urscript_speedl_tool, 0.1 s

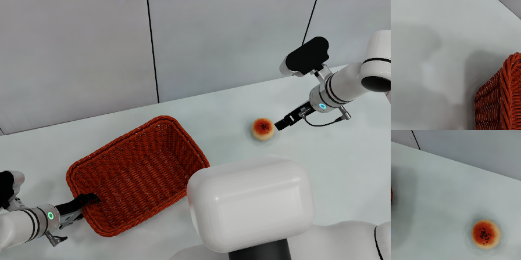R 215 848 541, -23 93 30, 79 0 61, 62. L -240 935 360, 29 83 48, 71 -52 48, 48. Camera 1012, 0 86 51, 100 0 0

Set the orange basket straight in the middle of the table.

speedl(in_tool([0.000, 0.000, 0.000, 0.00, 0.00, 0.00]), a=5) # right
rq_move(0) # right
speedl(in_tool([0.002, 0.003, 0.002, 0.00, 0.00, 0.00]), a=5) # left
rq_move(228) # left
